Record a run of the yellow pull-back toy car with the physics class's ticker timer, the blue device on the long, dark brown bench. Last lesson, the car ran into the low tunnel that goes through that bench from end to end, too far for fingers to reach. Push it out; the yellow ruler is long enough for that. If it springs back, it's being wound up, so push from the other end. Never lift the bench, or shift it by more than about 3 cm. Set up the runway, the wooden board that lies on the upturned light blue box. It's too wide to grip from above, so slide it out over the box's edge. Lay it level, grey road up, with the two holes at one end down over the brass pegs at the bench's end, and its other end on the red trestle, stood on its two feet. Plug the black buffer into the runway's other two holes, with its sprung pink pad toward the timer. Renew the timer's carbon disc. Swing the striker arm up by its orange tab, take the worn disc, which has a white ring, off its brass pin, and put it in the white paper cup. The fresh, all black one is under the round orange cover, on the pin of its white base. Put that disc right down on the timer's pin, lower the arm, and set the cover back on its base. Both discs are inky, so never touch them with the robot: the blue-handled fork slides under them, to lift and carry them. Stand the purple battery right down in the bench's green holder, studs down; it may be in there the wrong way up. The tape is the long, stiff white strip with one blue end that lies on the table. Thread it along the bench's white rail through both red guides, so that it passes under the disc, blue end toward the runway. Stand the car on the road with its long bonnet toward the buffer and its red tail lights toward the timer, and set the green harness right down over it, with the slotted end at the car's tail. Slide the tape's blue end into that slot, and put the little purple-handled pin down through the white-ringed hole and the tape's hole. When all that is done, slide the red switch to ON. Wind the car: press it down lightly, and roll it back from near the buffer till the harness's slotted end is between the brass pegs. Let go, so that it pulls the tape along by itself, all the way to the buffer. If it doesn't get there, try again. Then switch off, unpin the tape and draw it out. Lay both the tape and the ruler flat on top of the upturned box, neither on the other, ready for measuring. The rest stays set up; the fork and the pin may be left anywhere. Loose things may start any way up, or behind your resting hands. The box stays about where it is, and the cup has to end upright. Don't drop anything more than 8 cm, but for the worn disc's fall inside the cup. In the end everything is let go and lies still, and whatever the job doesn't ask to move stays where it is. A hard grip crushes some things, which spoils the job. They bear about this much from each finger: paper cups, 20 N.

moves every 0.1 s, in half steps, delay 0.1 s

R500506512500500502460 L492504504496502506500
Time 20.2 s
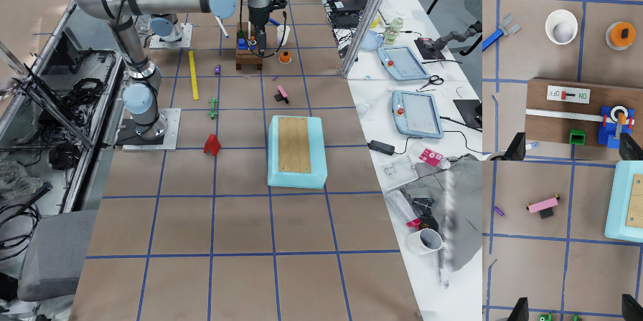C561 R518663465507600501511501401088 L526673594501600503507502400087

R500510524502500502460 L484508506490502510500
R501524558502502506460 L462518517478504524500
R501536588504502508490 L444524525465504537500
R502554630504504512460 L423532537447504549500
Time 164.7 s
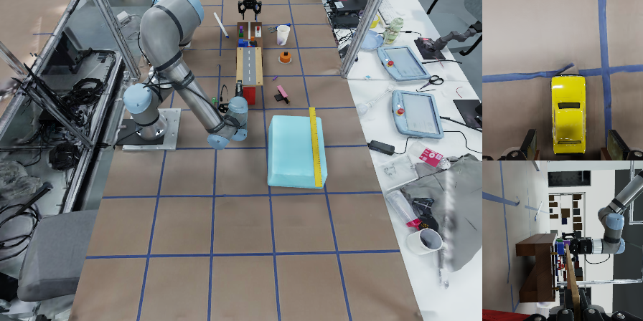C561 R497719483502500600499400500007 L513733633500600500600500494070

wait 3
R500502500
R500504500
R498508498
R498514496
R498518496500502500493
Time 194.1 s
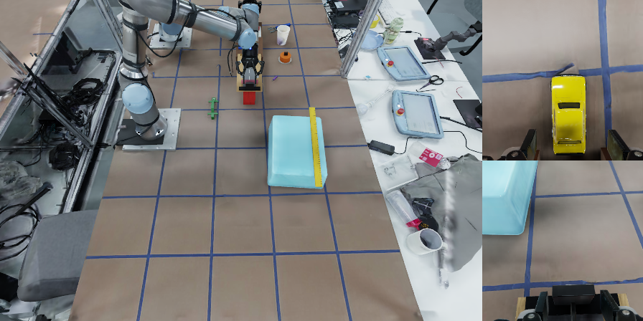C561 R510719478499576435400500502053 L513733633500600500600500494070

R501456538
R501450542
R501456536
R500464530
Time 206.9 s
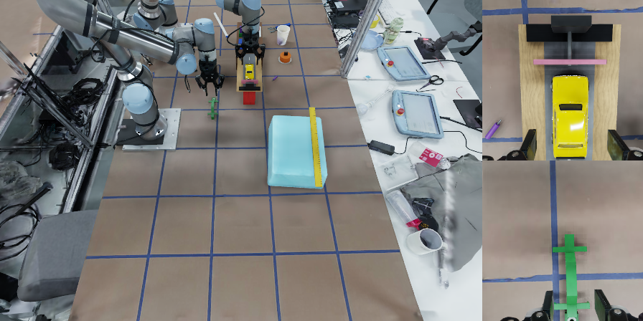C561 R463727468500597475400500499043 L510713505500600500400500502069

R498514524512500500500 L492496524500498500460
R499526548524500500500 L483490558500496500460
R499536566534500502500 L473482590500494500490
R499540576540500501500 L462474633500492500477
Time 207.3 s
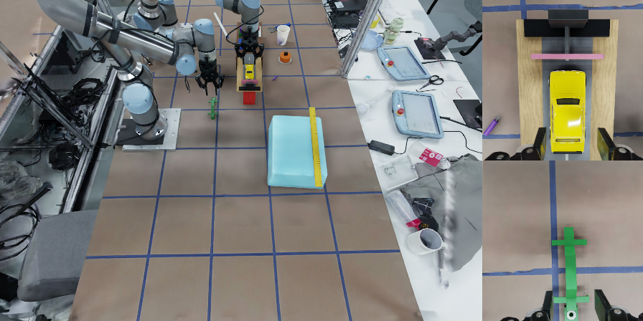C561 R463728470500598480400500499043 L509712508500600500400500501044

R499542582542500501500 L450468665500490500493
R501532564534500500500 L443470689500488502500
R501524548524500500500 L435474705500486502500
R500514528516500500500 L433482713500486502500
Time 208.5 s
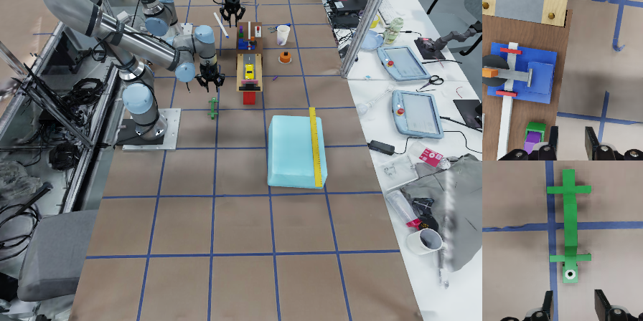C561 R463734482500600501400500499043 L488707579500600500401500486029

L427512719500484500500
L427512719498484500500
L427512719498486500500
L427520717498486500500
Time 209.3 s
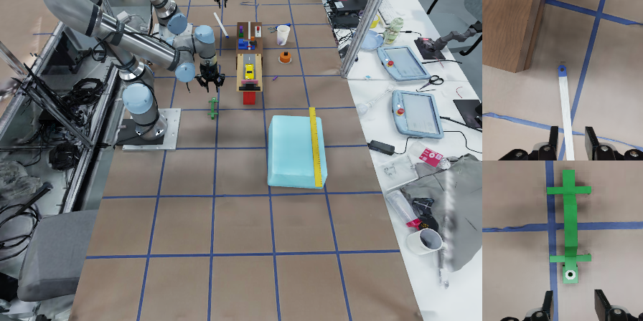C561 R463734482500600500400500499043 L471711632500600500403500475029

L435592695500488500500
L441592673500488500500
L446588655498490500500
L458570619498492500500
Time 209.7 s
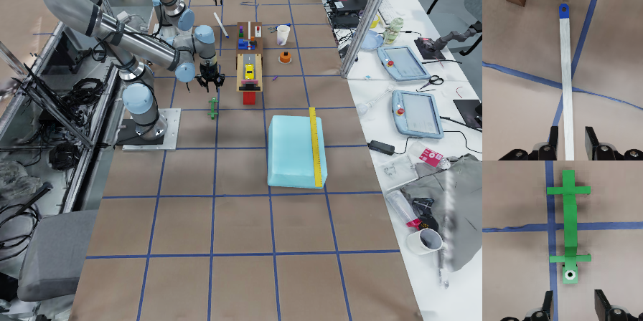C561 R463734482500600500400500499043 L464720655500600500405500470029

L469554588498494500500
L481536556
L488522532
L494514516
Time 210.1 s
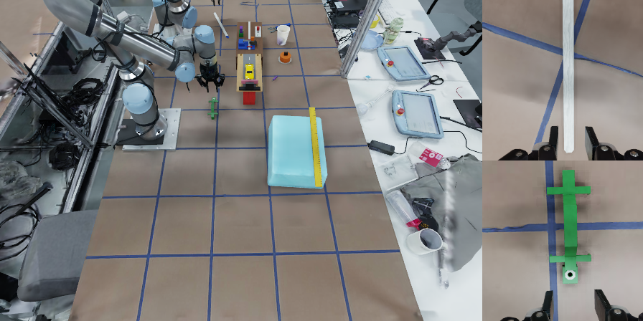C561 R463734482500600500400500499043 L460727667500600500405500467029

L496508508
L498504502
hold
hold
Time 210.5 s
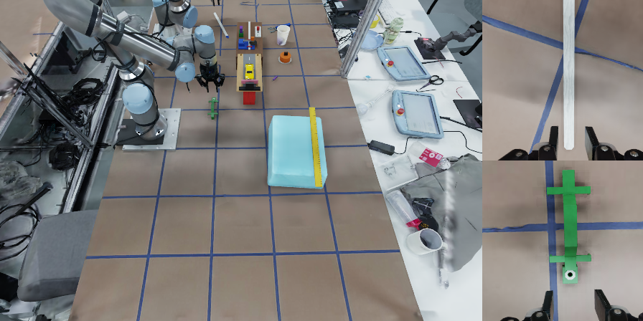C561 R463734482500600500400500499043 L460728669500600500406500467029

hold
R500506500
R500510502
R500524502
R500540502
R498554502498502500500
R498566502
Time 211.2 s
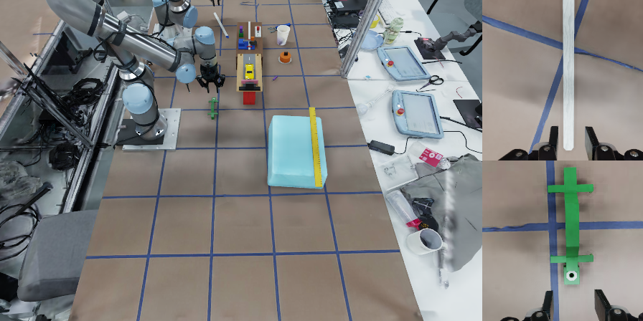C561 R463736482500600501400500499043 L460729668500600499406500467029

R498568502
R498568500
R498558500
R498546500
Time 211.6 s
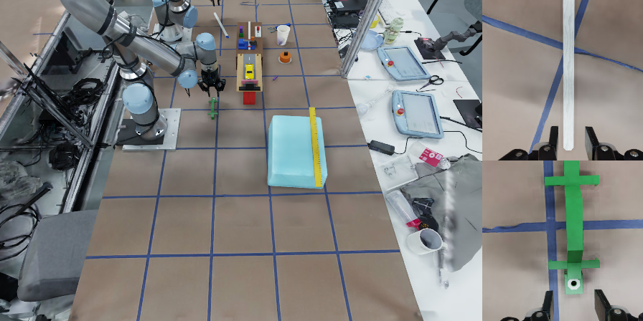C561 R463744483500600500400500500043 L460729668500600499406500467029

R498532498
R498522498
R498514498
R498508498
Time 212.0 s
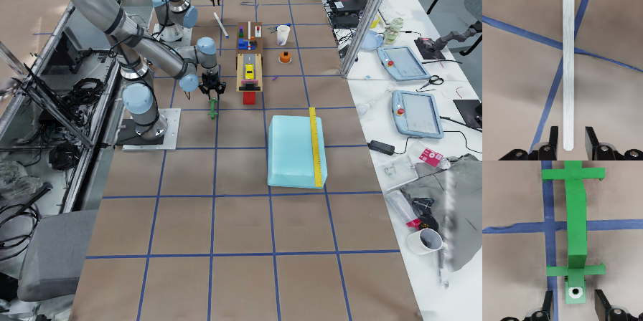C561 R463748483501600500400501500043 L460729668500600499406500467029

R498506498498500502460
R498504498498500502460
R498502498498500500460
hold
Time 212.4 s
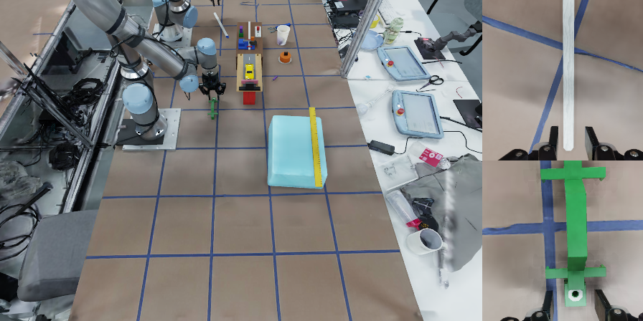C561 R463749482500600499400500500038 L460729668500600499406500467029

R500500500500500500468
R500500500500500500480
R500500500500500500481
R500494502500500500481
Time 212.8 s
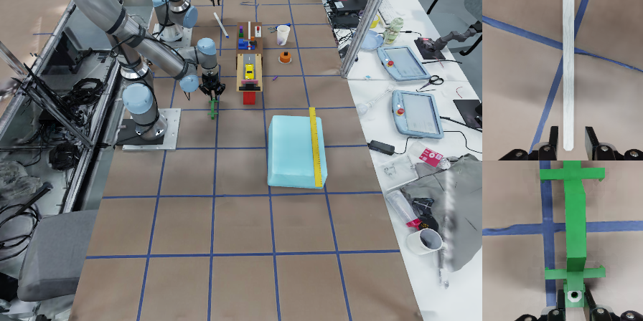C561 R463749482500600499400500500020 L460729668500600499406500467029

R500488502
R502468502
R506450504
R514416512
R520386518
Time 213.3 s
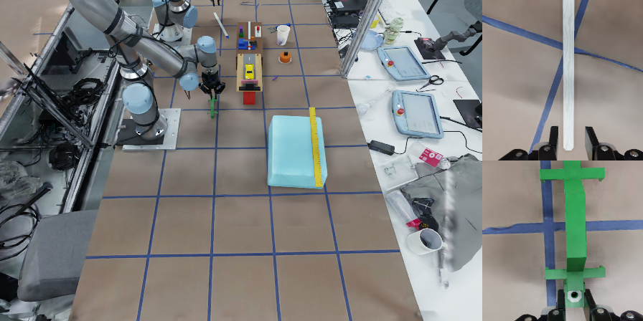C561 R463746483500600499400500500020 L460728668500600499406500467029

R532352528
R541326535
R557318551
R569320563
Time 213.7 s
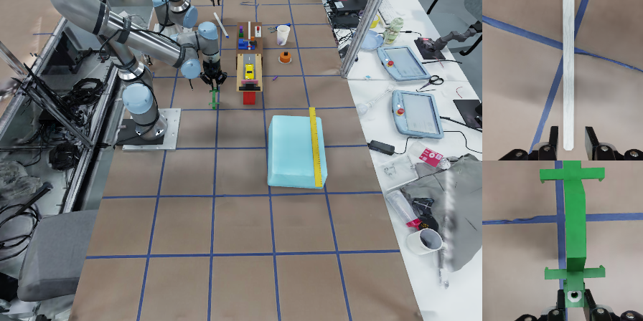C561 R467731486500600499400500500020 L460728668500600499406500467029

R591344581
R607368596
R630404616
R646434630
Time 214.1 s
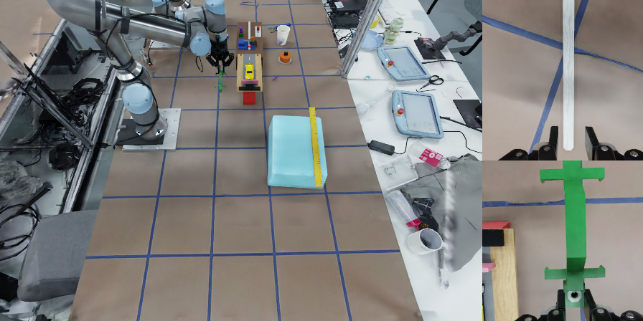C561 R477711495500600499400500500020 L460728668500600499406500467029

R652474634500502500490
R652508636
R638542622
R624568608
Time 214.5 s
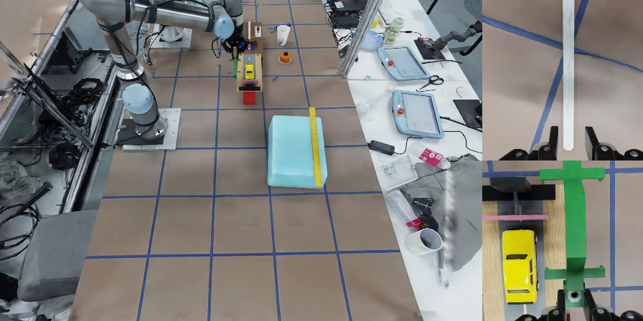C561 R495706510500600499400500500020 L460728668500600499406500467029

R597576587
R575576567
R549558543
R530538528
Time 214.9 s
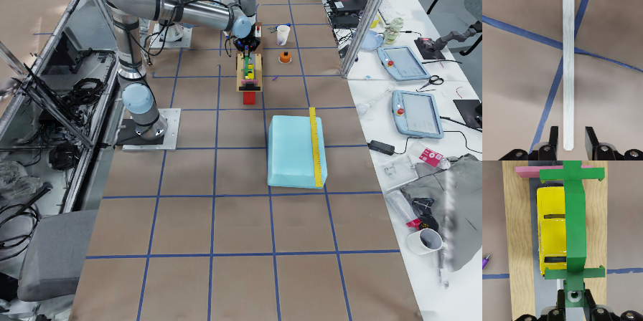C561 R507715521500600499400500501020 L460728668500600499406500467029

R516520514
R508510508
R504504504
hold
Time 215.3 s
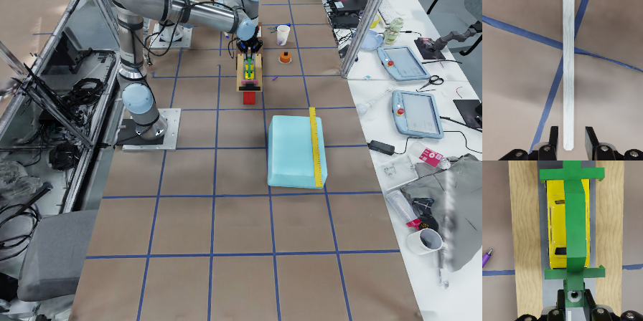C561 R510718524500600499400500501020 L460728668500600500406500467029

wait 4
R500502500498502500490
R500504500
R502508498
R500514498
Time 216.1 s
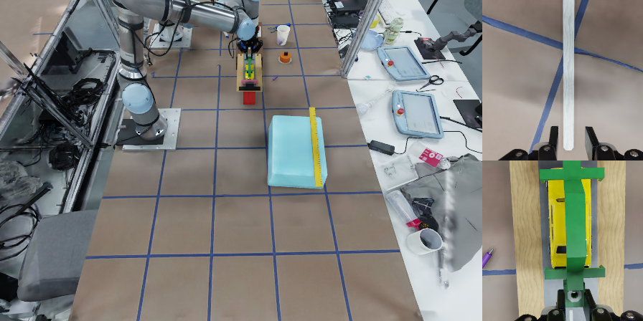C561 R510718524500600498400500501020 L460728668500600500406500467029

R502518498496500500490
R502522500
R500526498
R500526500496500500490
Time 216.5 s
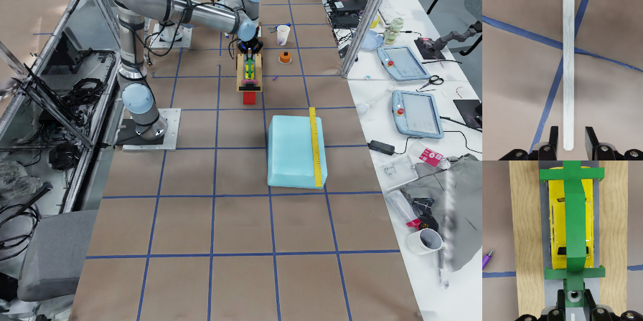C561 R511720524500600497400500502020 L460728668500600500406500467029

R498524498
R498522500
R498520498
R498520498
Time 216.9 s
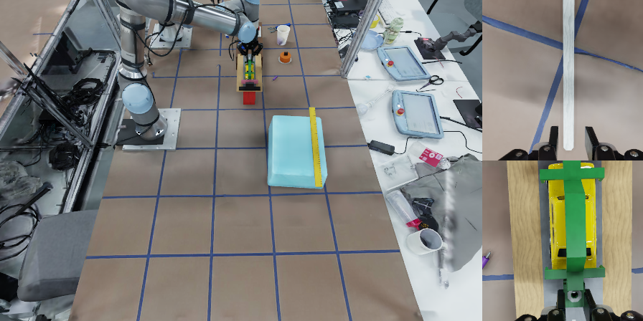C561 R511723524500600496400500502020 L460728668500600500406500467029

R498518498
R498516500
R498514500
R498512500
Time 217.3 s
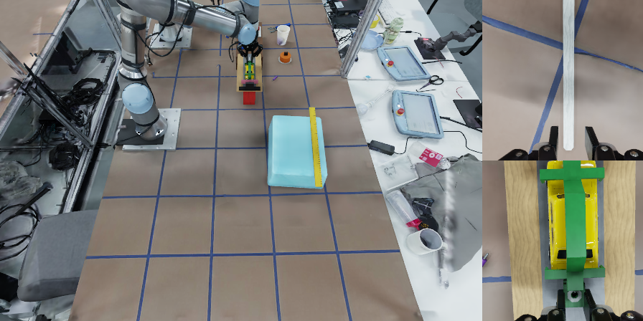C561 R511725524500600496400500502020 L460728668500600500406500467029

R498508498
R498506498
R498504498
hold
